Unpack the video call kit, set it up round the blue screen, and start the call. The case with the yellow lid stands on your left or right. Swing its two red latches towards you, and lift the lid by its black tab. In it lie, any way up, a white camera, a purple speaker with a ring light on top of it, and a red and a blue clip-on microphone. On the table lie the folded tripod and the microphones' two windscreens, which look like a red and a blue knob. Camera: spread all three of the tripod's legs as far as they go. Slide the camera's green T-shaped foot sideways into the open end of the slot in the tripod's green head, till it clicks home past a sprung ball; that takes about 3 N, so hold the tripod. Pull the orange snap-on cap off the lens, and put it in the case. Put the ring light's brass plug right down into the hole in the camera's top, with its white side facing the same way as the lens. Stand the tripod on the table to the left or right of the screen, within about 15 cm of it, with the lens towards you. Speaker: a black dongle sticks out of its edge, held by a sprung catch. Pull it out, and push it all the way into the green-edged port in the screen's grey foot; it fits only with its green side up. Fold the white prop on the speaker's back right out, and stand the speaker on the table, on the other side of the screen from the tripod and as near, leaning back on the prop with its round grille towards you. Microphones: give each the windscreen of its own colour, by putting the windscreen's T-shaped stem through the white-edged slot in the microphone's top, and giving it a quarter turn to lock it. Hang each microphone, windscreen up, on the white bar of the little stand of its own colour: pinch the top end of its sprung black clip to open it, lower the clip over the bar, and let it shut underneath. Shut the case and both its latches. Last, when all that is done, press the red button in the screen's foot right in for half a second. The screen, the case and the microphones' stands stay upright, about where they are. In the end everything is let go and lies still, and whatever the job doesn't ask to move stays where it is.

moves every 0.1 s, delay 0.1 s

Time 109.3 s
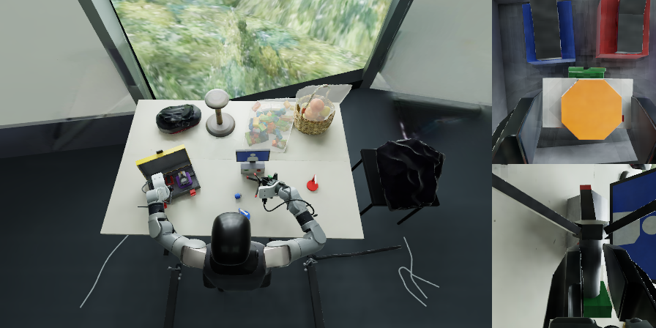C562 R519771374441553561496423564016e567750303 L403797371484587546594500533054e421748310

hold
hold
L500492500
L500485500
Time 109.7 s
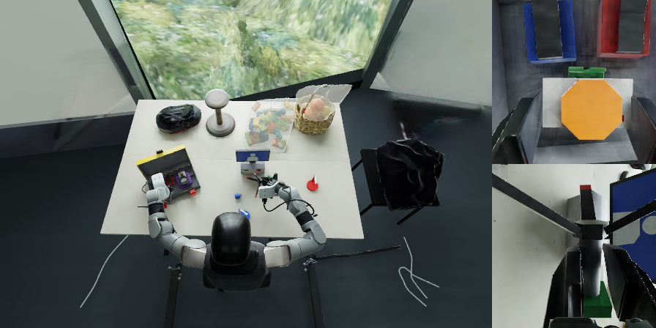C562 R519771374441553561496423564016e567750303 L403797371484587546594500533054e421747310

L500475500
L500466502
L500476502
L501489501
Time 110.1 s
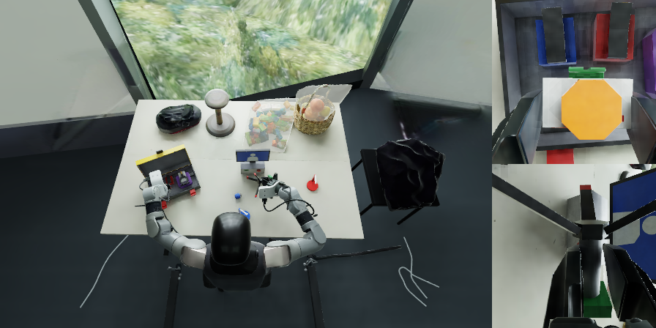C562 R519771374441553561496423564016e567750303 L403789371484587546594500533054e420744311

L500497500
L500497501
L500497502
L499497501
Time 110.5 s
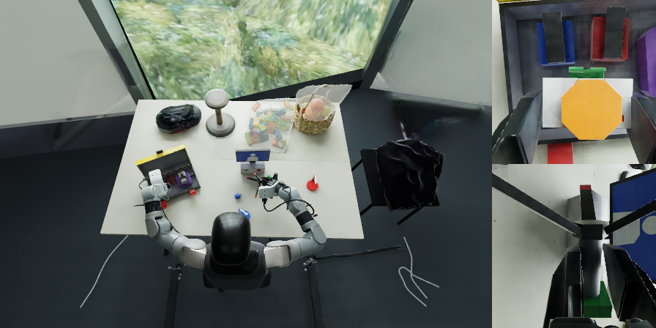C562 R519771374441553561496423564016e567750303 L404788370484588546594500533054e420744311

L499498501
hold
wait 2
R492491499496500509490 L515493502509504500490
R485482499493501517490 L531488504517508500490
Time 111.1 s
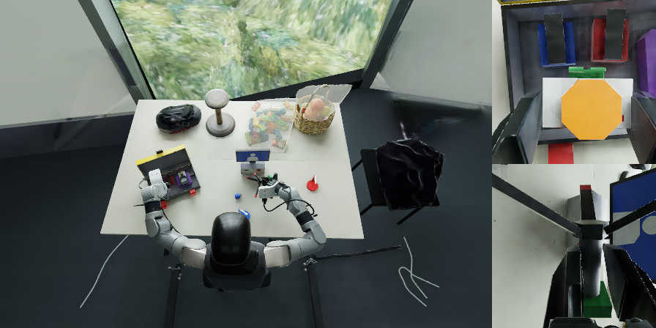C562 R519771374441553560497423564016e566750304 L404788370484587546595500533054e420745309

R472470497487501531490 L557477508532516499490
R465463497483502540490 L573464514543520499490
R460460495481501545490 L580456515549522500490
R461462495480502546490 L579450516551521501490
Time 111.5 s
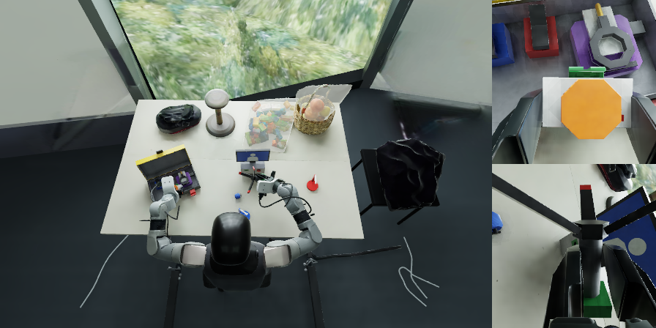C562 R510762374425537556524437574016e563754306 L423785370497568573599490513054e420757295

R462465496480502546490 L576452513551520502490
R462469496480501546490 L577457508549521502490
R463474495480501545490 L579461505548522503490
R462476495481501545490 L581465502548522504490
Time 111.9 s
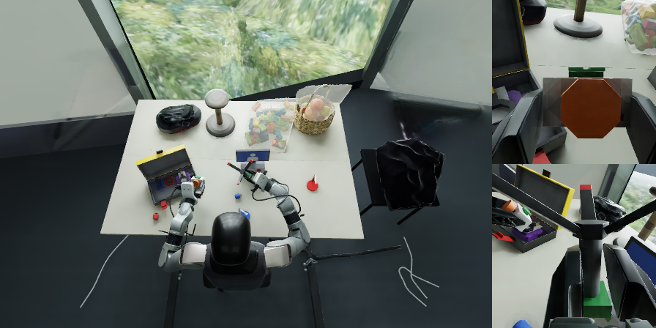C562 R496751373416503554553479582016e553763307 L450770375519515597598489482054e429769287

R468481495484500537490 L569475500539518504490
R473486495487500530490 L559481497532516504490
R485493496493499517490 L536492495518510503490
R490497495497498508490 L519500495507505502490
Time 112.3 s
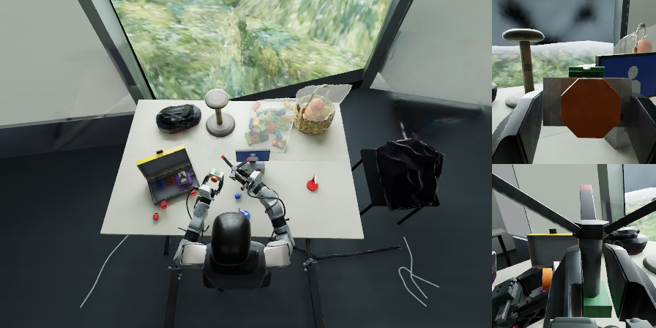C562 R487745373423477559556518581016e541770305 L472760377538473588592504461054e440775291

R493498495500497502490 L508502495
R493498495 L506501496
R492499495 L506501496
R492498495 L506502497
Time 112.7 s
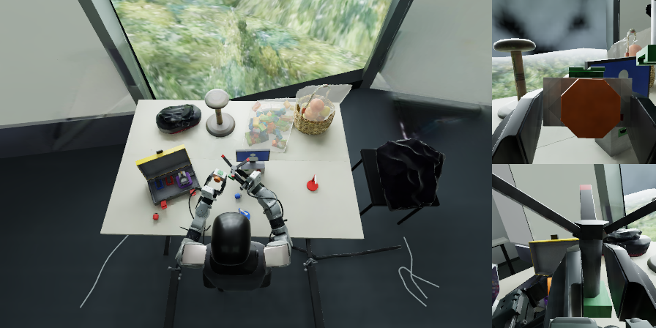C562 R486745373424476560556521580016e539771305 L474760376541470586591507459054e441776292

R494498496 L504502498
R496498497 L503501498
R498498498 L502501499
R499499499 L501500499
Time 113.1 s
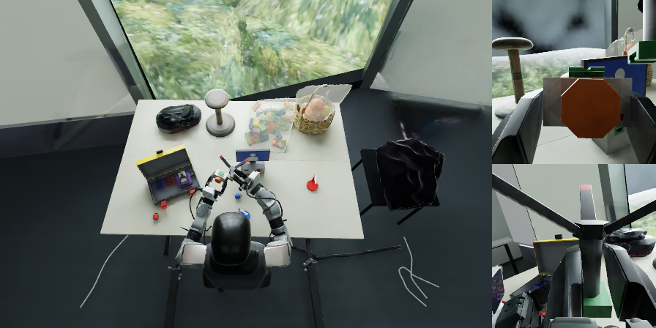C562 R485745372423475558554521581016e539771305 L475761375541470586591507459054e441776292

hold
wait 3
L503498499500500499490
L507496498500499498490
L510495497499498498490
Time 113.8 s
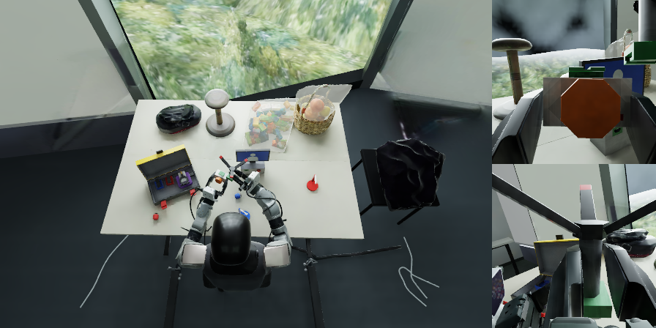C562 R485745372423475558554521581016e539771305 L476760375541470586591506459054e442776291

L510497497498498498490
L507498499
L503500500
hold
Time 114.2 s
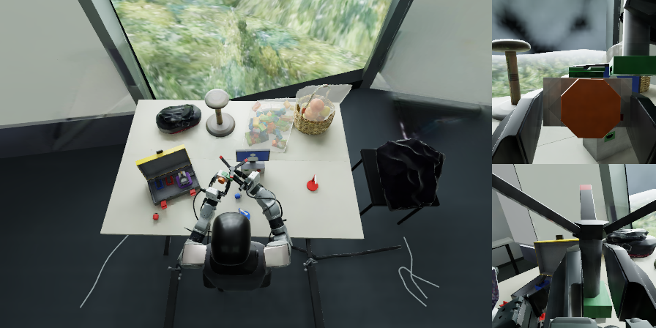C562 R485745372423475558554521581016e539771305 L478759374539470587592504460054e443777291

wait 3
L503500500501501500490
L506500499502501500490
L506500498
L504500499
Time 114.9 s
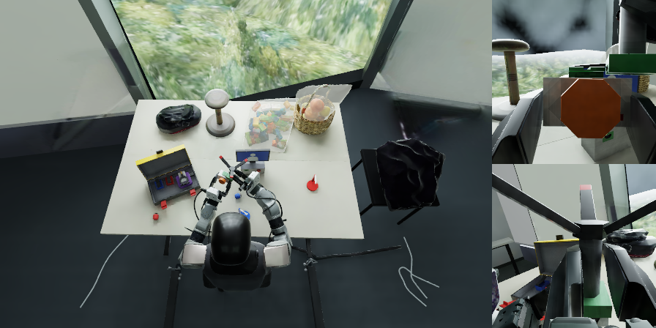C562 R485745372422475558554521581016e539771305 L479759374539469587592504460054e444777291

L503499499
L503498499
L503497499
L503497499
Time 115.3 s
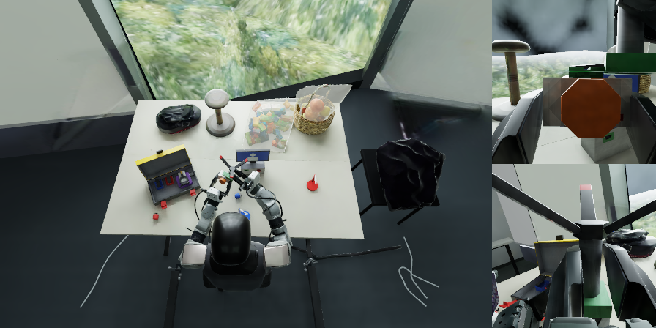C562 R485745372423475558554521581016e539771305 L480759374538469587592504461054e444777291

L503496499
L502496499
L502497497
L500499497501501500490
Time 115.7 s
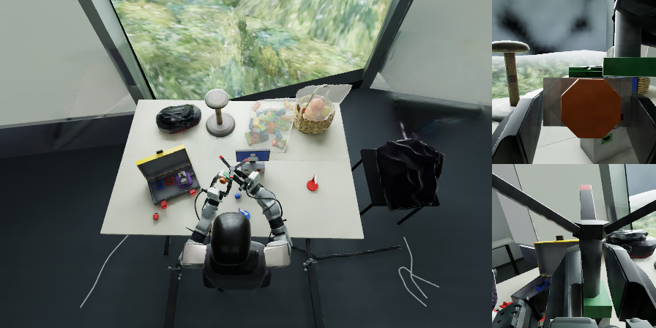C562 R485745372423474558554521582016e539771305 L480758374539469587592504460054e444777291

L500499496503501499490
L500500497504501498490
L500500498502501499490
L501501498
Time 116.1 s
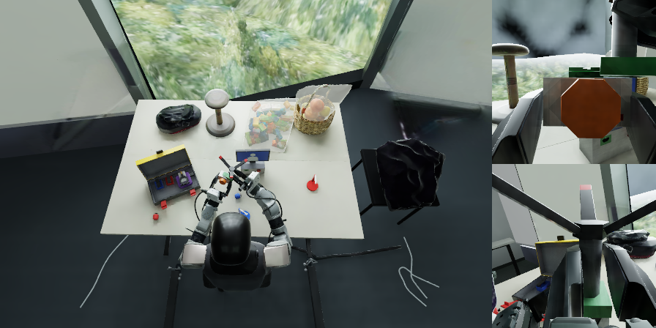C562 R484744372422474557553521582016e539771305 L480758373539467586592504460054e444777290

L502500498498502502490
L502500498497503502490
L504500499497507501490
L505500499499510498490
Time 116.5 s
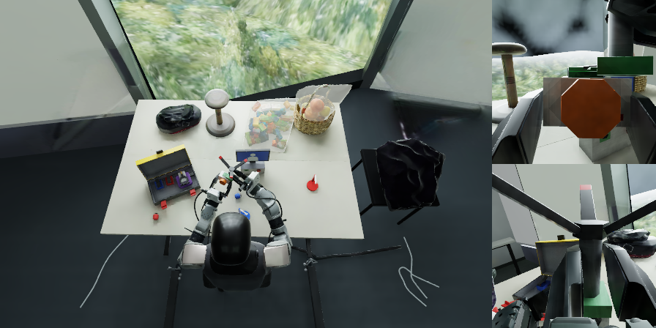C562 R484745372422475557553521582016e539771305 L480758373542469585591505458054e443777290

L507500500499512498490
L505500500499513497490
L505500499499509498490
L505500498500504498490
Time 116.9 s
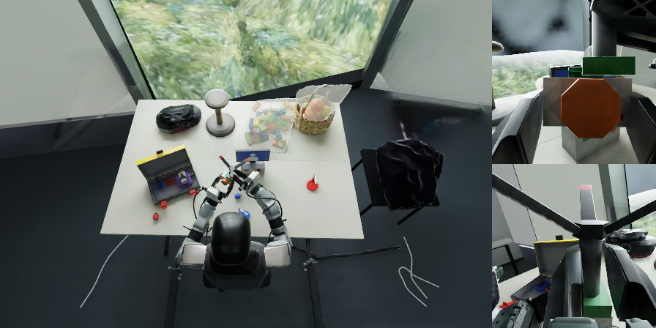C562 R485745372423475558554521581016e539771305 L483758372553469579584504446054e441776292

L504500498
L506500496
L507500496
L506500497
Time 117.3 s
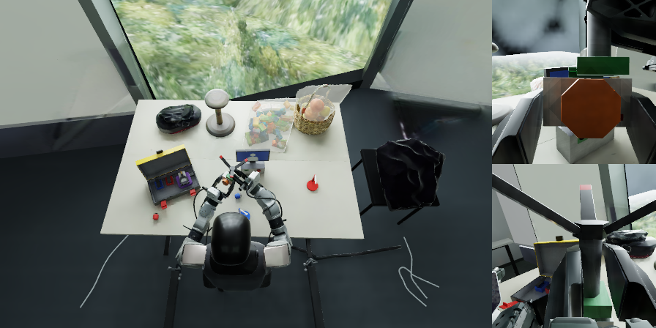C562 R485744372423474558554521581016e539771305 L484758371554468578583502444054e442776292

L506501496499501500490
L507501495
L507500496
L506500497
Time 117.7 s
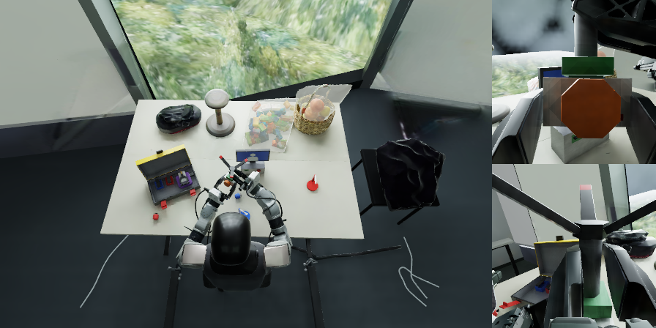C562 R485744372423474558554521581016e539771305 L486758370554469578583502444054e442776292

L508501496500502500490
L508501495
L507501496
L507500496501503501490
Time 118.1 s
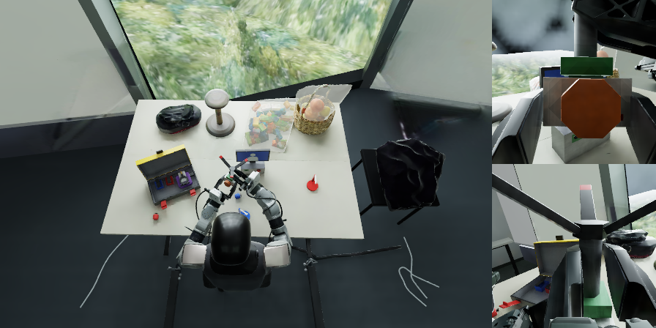C562 R485745372423475558554521581016e539771305 L486758370553469579584502445054e442776291

L507500496501503501490
L507500496500503501490
L507500496500504500490
L506500496500503500490
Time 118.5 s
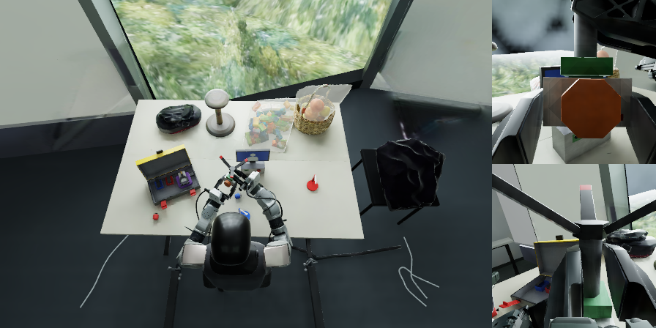C562 R485745372423475558554521581016e539771305 L486758370552469579584502446054e442776291

L506500496500503500490
L506500496501503500490
L506500497501503500514
L506500497501503500512
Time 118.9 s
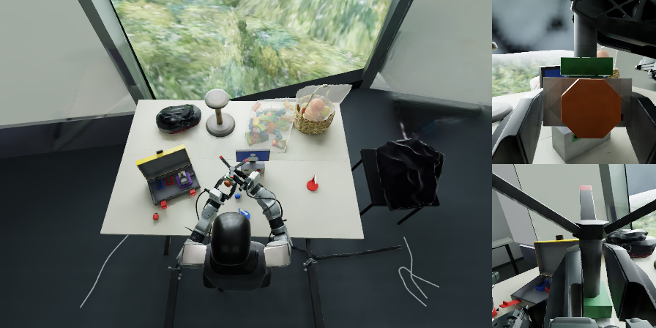C562 R485745372423475558554521581016e539771305 L486759370552469579584502445054e442776291

L506500497500503501510
L502500499
L502499499
L502499499
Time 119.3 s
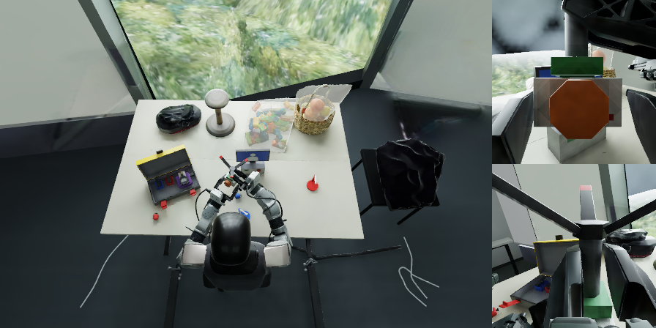C562 R485745372423475558554521581016e539771305 L488759369554469578583502444066e443776291

hold
hold
L497502493
L493504487
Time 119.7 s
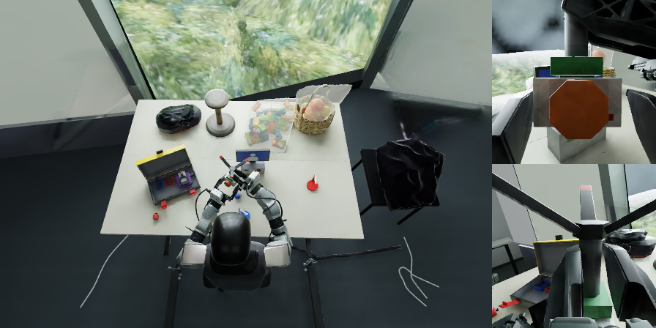C562 R485745372423475558554521581016e539771305 L488759369554470578583502444066e442776290

L487507479
R503497503 L484508475
R519497515493504505490 L494498487507500497500
R533496526486504510490 L506486503513498495500
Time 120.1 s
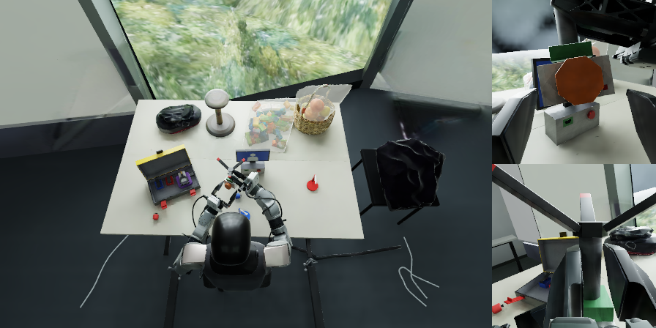C562 R484745372421476557553522582016e539771305 L485761362557469576581503441066e441776285

R543493530481502516490 L513483513516496495500
R546490528481501519490 L514487514515496496500
R532492516488501514490 L507495509509497498500
R517495507495500507490 L500502506502497500500
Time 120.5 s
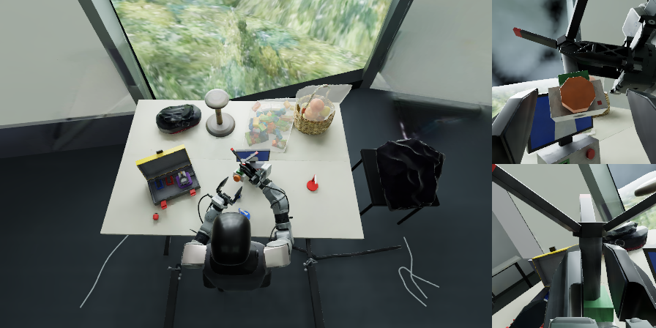C562 R497744381428475565550546573016e541769308 L491753364554450568581509442066e447778291

R505497501 L495506503498497500500
R503499500 L495505504498497500500
R503497500 L495504504498497499500
R502497500 L495504504498497499500
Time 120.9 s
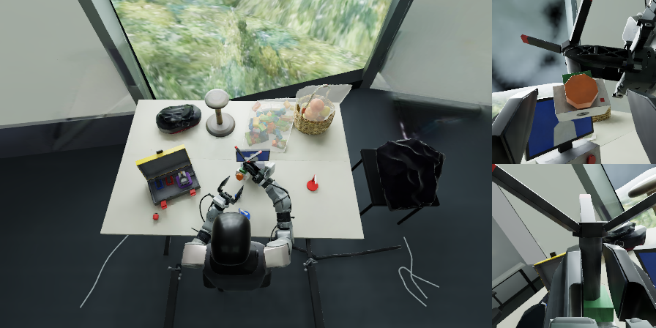C562 R499743382429474565548550572016e542768309 L492753364554449567581511443066e449778292

R502498500 L496503503
L497503502
L498502501
L498501501
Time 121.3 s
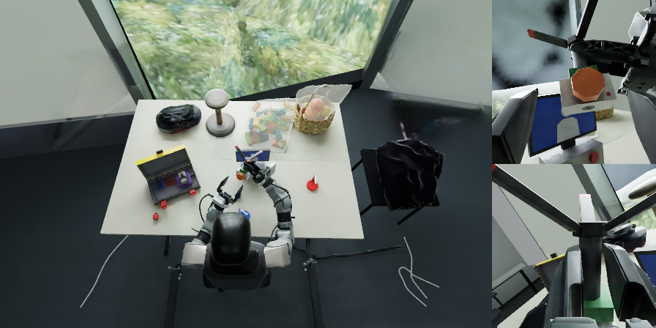C562 R500743382429474565548550572016e542768309 L491754365552450569582509444066e449778292

hold
hold
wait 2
L500500500500500500474
L500500500500500500474
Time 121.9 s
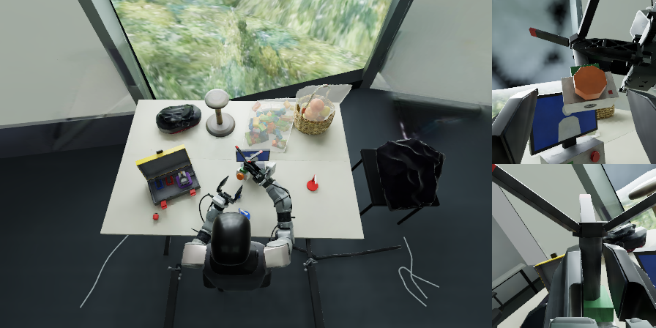C562 R500743382429474565548550572016e542768309 L491754365552450569583509444060e449778292

L500500500500500500486
hold
hold
hold
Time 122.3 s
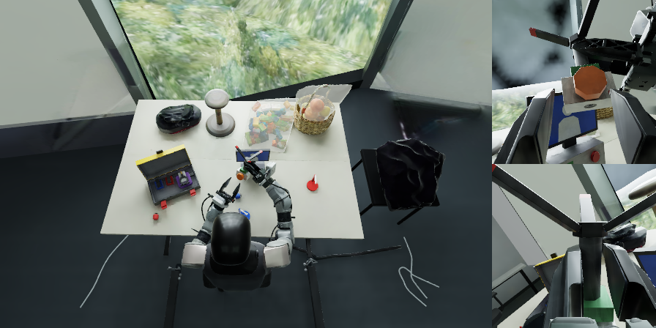C562 R500743382429474565548550572016e542768309 L491754365552450569583509444041e449778293

hold
L509498505500502497500
L517496511500503494500
L519493515500503494500
L516493514499502497500
L509495509
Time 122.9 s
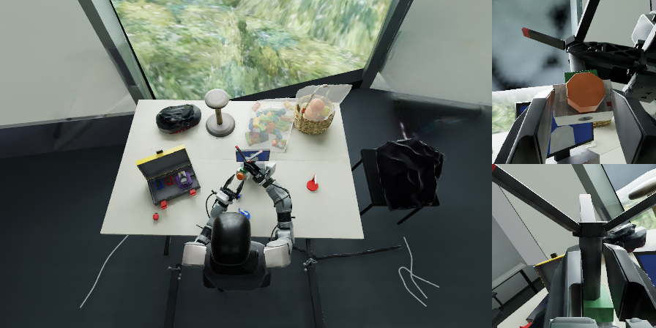C562 R500743382429474565548550572016e542768309 L495752369551447568582505443041e453778296

L505499504
L503500501
L502499500
L503499500
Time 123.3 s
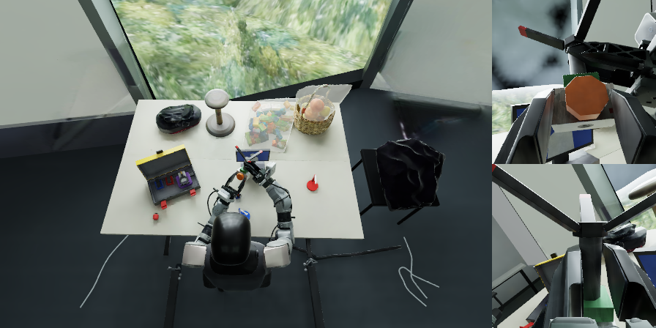C562 R500743382429474565548550572016e542768309 L496752370551447568582505443041e454777298

L503499500
L502499500
L501499500
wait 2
L500499500501500500460
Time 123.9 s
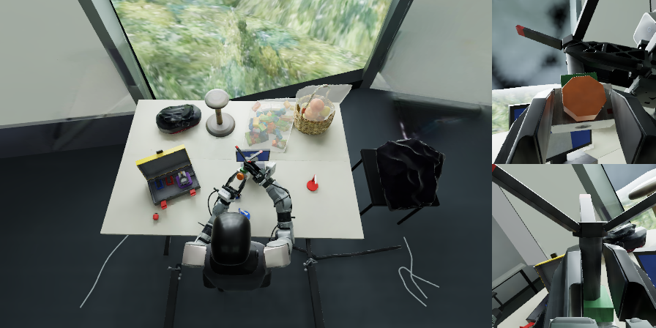C562 R500743382429474565548550572016e542768309 L497752370551447568581504442041e454777298

L500499500501500500460
L500500500500500500471
L500500500500500500471
L500500500500500500471
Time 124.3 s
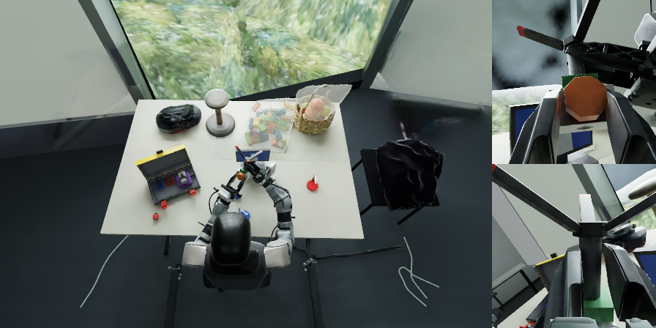C562 R500743382429474565548550572016e542768309 L497751370551447568582504442029e454777298

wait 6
L498498497
L496496494
L492492488
L489489483
R502500502 L492490486
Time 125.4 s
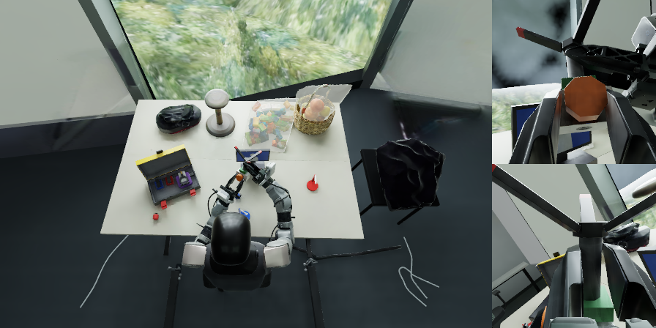C562 R500743381428474564547550573016e542768309 L495750368551447568582504442029e452778296

L497495494
hold
hold
hold
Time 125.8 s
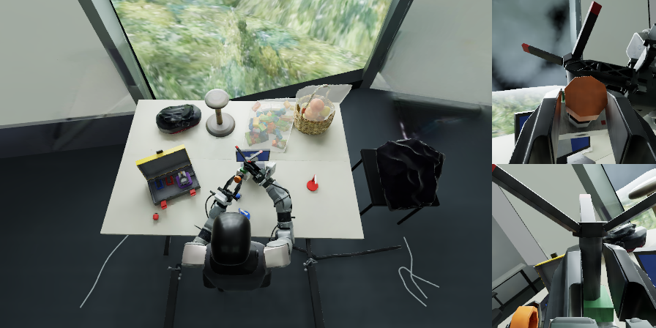C562 R500743382429474565548550572016e542768309 L494748365551447567581505442029e450778294

hold
L486507502493497501490
L472513503486494503490
L452519505476490504490
L439521507470487505490
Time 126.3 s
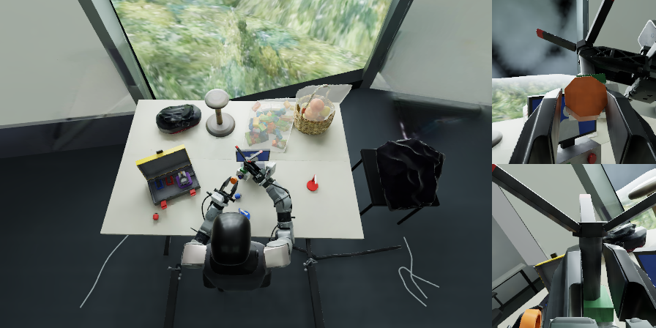C562 R500743382429474565548550572016e542768309 L488752366549457576584500446029e445777290

L432523508467486505490
L431524508467485505490
L429526507466485505490
L427527507466484506490
